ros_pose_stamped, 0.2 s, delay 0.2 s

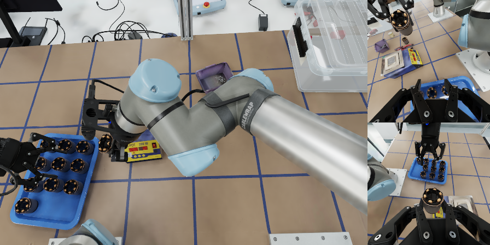R 362 207 265, -5 53 -85, 100 9 0, 50. L 335 396 191, -4 -58 -81, -94 29 -16, 70. Camera 179 -8 793, 41 4 -91, -3 -100 -6
right_pose: {position: {x: 0.3619, y: 0.2065, z: 0.2648}, orientation: {x: -0.649, y: -0.708, z: -0.187, w: 0.206}}
right_gripper: {position: 0.0498}
left_pose: {position: {x: 0.3354, y: 0.3959, z: 0.1914}, orientation: {x: 0.547, y: -0.780, z: 0.237, w: 0.191}}
left_gripper: {position: 0.0697}

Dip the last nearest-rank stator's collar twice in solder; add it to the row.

right_pose: {position: {x: 0.3619, y: 0.2065, z: 0.2647}, orientation: {x: -0.650, y: -0.708, z: -0.186, w: 0.205}}
right_gripper: {position: 0.0100}
left_pose: {position: {x: 0.2755, y: 0.5371, z: 0.1152}, orientation: {x: 0.394, y: -0.897, z: 0.116, w: 0.163}}
left_gripper: {position: 0.0701}
